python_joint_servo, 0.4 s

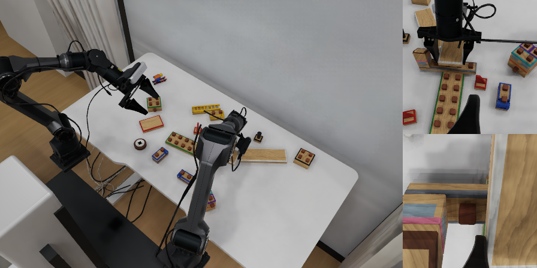R joints 18 130 -87 21 49 83, 389 -98 72, -4 26 -97, -97 -23 -2, 63. L joints -19 66 -46 -55 49 82, 231 87 337, 27 -77 -58, -94 -33 0, 73. Camera -242 -561 1182, 46 40 -79, 66 -75 0
right.servo_j([0.307, 2.263, -1.525, 0.364, 0.852, 1.442])
right.gripper.move(0.063)
left.servo_j([-0.325, 1.147, -0.803, -0.965, 0.854, 1.423])
left.gripper.move(0.073)

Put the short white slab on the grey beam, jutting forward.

right.servo_j([0.302, 2.271, -1.512, 0.372, 0.850, 1.439])
right.gripper.move(0.022)
